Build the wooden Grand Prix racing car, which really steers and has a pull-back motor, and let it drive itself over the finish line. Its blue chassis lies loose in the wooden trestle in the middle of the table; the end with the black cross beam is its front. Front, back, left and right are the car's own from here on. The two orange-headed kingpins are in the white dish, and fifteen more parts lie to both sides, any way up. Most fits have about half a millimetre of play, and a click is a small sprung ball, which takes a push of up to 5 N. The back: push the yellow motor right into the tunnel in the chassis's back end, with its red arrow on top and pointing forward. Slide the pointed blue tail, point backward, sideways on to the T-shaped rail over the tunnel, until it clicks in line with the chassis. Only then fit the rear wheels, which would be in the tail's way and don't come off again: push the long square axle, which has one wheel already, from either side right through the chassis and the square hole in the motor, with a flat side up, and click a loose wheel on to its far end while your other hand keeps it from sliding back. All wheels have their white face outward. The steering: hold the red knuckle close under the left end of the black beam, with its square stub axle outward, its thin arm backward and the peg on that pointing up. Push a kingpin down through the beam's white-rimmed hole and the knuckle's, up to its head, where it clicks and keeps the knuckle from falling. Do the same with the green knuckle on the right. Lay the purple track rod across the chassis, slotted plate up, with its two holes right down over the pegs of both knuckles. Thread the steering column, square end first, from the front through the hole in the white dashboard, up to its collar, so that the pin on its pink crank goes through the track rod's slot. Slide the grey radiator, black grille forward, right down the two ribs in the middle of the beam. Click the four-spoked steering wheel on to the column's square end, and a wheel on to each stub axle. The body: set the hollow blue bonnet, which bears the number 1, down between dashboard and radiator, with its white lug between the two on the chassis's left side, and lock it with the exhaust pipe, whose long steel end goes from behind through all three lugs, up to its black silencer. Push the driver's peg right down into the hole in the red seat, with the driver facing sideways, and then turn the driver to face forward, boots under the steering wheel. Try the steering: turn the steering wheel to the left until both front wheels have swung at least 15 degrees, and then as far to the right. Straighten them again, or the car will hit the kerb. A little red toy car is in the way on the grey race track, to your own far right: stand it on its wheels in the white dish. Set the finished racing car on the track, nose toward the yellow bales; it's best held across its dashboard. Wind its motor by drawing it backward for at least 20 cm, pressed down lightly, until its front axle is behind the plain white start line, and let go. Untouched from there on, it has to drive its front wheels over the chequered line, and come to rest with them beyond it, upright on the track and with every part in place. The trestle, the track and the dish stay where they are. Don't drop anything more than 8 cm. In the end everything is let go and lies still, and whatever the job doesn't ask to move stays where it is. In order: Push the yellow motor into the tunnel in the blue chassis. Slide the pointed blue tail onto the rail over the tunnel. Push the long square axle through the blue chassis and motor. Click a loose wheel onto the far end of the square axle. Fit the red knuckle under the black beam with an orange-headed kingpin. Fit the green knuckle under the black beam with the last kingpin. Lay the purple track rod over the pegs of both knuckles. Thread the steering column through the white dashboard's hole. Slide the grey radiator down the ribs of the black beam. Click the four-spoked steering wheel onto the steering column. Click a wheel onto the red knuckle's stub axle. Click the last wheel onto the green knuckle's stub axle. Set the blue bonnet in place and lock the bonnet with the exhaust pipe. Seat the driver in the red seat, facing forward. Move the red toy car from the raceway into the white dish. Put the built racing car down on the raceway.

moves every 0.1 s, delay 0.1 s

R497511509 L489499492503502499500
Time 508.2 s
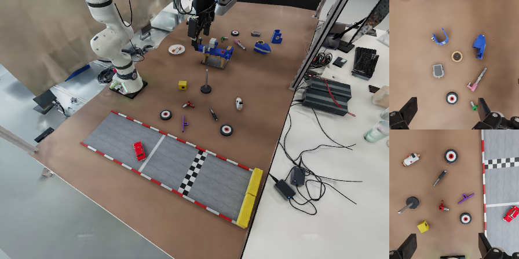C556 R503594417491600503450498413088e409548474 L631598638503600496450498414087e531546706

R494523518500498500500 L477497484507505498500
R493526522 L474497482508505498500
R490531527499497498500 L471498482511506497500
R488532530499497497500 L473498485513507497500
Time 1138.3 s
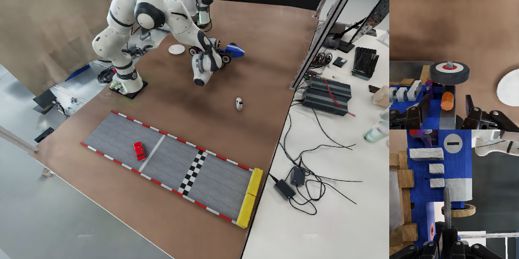C556 R540682544541499591500400499018e451580468 L496676560510597523408500540055e524575654

R503511507
R503510507
R502508505
R502506504
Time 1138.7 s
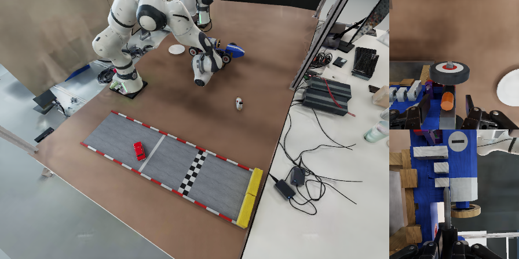C556 R540684546540499591501400498018e452581468 L496676560510597523408500540055e524575654

R501504503
R501503502
R501503502
R500503502
R500503502
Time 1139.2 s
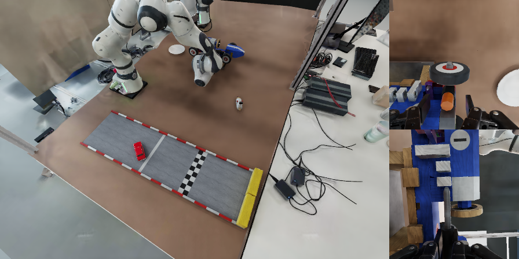C556 R541684546541499591501400499018e453582468 L496676560510597523408500540055e524575654

R499502502
hold
hold
hold
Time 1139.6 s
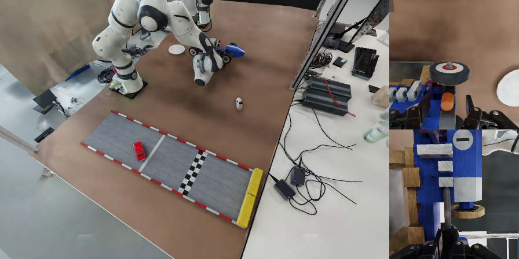C556 R541685546541500591500400500018e453582468 L496676560510597523408500540055e524575654

hold
hold
hold
hold
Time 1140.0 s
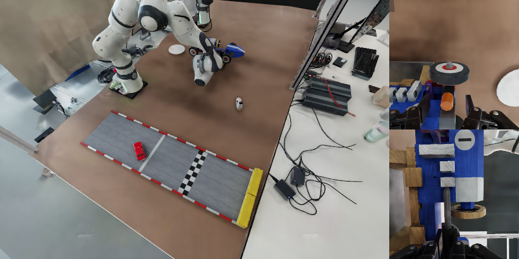C556 R541685547541500591500400500018e453582469 L496676560510597523408500540055e524575654

hold
L502506502500501500486
L503511503500501500486
L504512503501501500489
L504512503
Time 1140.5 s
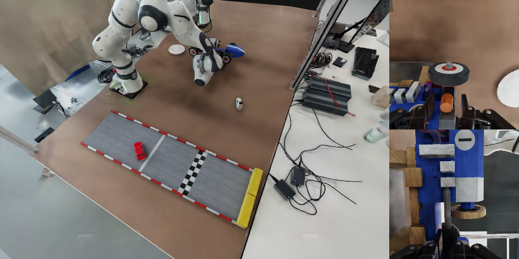C556 R541685547541500591500400500018e453582469 L496678561510597523408500540041e524575654

L503511502
L501511501
L501512501
L501512501
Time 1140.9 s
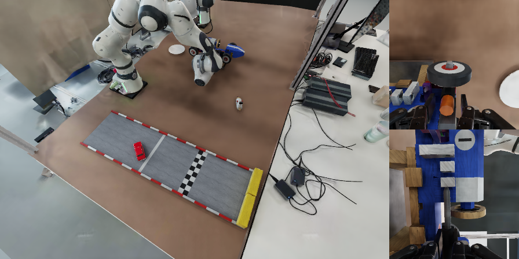C556 R541685547541500591500400500018e453582469 L497680562510597523408500540041e524575654

L501513500
L501511500
L500508499
L500506498
